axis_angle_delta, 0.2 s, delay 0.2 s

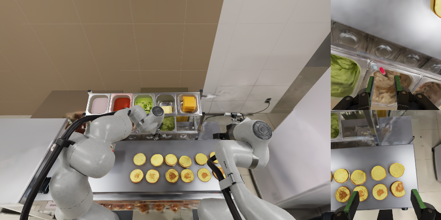R 346 -368 397, 49 1 -87, -2 -100 -2, 90. L 567 51 179, 32 15 -94, -43 90 0, 40. Camera -124 -35 1116, 69 -1 -72, -1 -100 0

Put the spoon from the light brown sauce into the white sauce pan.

right gripper: 9.0
left position: 0.5 -0.1 -0.9; rotation: 0.44 -0.81 0.39 1.1; gripper: 4.0
